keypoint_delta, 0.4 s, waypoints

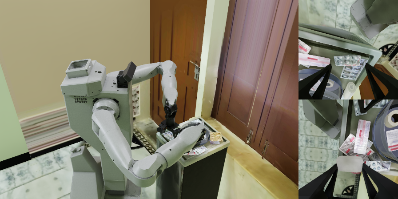R 230 1246 1283, -22 94 27, 78 1 63, 61. L 136 1275 1457, 1 100 0, -72 1 70, 90. Base. Head -6 47. Camera 1309, 0 56 83, 100 0 0

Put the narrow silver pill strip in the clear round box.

R501500500502499502495500496 L504510496497500503503500497 B500501500 E500501
